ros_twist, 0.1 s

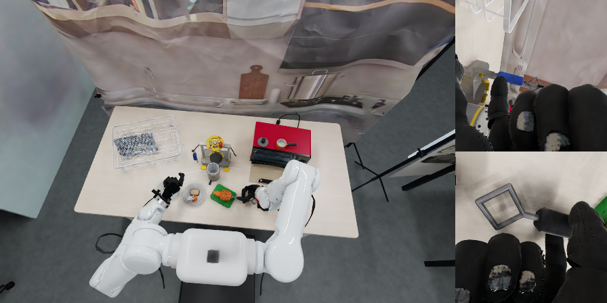R 323 -116 27, -42 71 -56, -76 6 65, 16, tips 0 -140 190, 5 -167 184, -4 -127 90, 6 -125 86, 10 -127 69. L 390 262 124, 78 18 -60, 58 -58 57, 36, tips -31 135 191, -25 176 184, -11 134 94, -1 132 79, 10 126 67. Camera -47 -36 1305, 46 2 -89, 7 -100 1

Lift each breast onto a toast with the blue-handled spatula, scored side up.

right_twist: {linear: {x: 0.000, y: 0.000, z: 0.000}, angular: {x: 0.00, y: 0.00, z: 0.00}}
right_gripper: {position: 0.000}
right_thumb: {thumb_x: 0.000, thumb_y: 0.000, thumb_z: 0.000}
right_index: {index_x: 0.000, index_y: 0.000, index_z: 0.000}
right_middle: {middle_x: 0.000, middle_y: 0.000, middle_z: 0.000}
right_ring: {ring_x: 0.000, ring_y: 0.000, ring_z: 0.000}
right_little: {little_x: 0.000, little_y: 0.000, little_z: 0.000}
left_twist: {linear: {x: 0.063, y: -0.043, z: 0.022}, angular: {x: 0.44, y: -0.10, z: -0.58}}
left_gripper: {position: 0.039}
left_thumb: {thumb_x: 0.000, thumb_y: 0.000, thumb_z: 0.000}
left_index: {index_x: 0.000, index_y: 0.000, index_z: 0.000}
left_middle: {middle_x: 0.000, middle_y: 0.000, middle_z: 0.000}
left_ring: {ring_x: 0.000, ring_y: 0.000, ring_z: 0.000}
left_little: {little_x: 0.000, little_y: 0.000, little_z: 0.000}
